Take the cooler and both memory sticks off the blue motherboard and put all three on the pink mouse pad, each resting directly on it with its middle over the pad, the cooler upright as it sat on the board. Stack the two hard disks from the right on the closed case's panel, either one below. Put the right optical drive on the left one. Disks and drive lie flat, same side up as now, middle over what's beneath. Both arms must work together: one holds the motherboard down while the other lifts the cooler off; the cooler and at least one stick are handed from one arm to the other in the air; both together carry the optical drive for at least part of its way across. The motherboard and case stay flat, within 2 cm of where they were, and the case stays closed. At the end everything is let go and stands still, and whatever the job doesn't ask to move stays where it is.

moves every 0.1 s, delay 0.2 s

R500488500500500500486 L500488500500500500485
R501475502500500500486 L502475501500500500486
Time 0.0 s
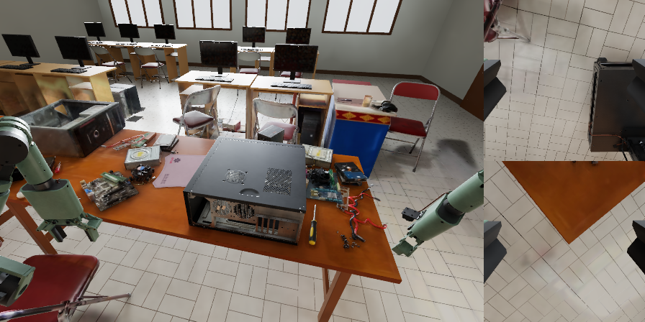C535 R617638352500596528576482562077e648620305 L391637351502600500600498501077e361612317 E500534

R501470503501500500478 L502470502501500500478e493476518
R501470502501501499489e510472525 L502470502501500499489e486472516
R501483502500501499494e512480513 L501483502501500499493
R502495502 L501495502
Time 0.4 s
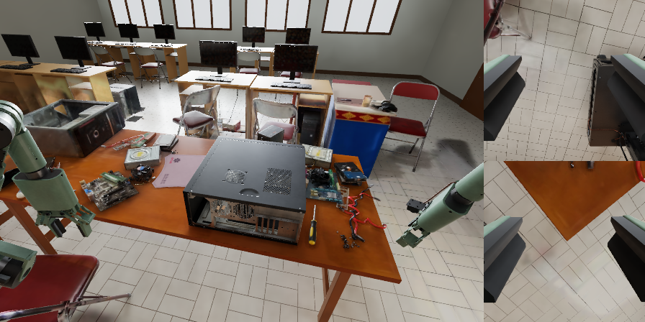C535 R616626352500596528577482561050e647615312 L391626351502600499600498501050e361607322 E500534

R501500502
R502500502
R502500501
R501500501
R503500501e503500498
R509501499499502500500e510499494
R518504497498504500500e518498488
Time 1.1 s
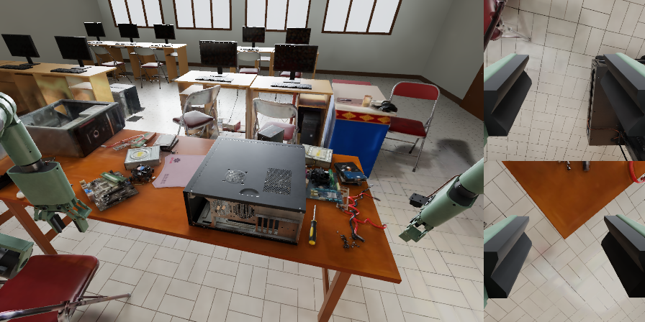C535 R617625352500596528577482562049e651611313 L391625351502600500600498501049e359604323 E500534

R528505495498505500500e526496482
R536505493497507500500e533492477
R543504490496509499500e540487472
R549502488496510499500e544481467
